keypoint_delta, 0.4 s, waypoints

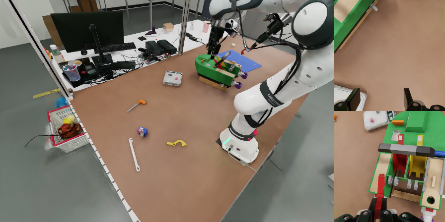R 645 397 1021, -56 83 -7, 32 29 90, 10. L 310 424 884, 3 100 -3, 8 -3 -100, 64. Camera 752, 5 74 67, 100 -7 0

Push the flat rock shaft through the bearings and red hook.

R483501490522516510504502495 L503497500550502525439499483
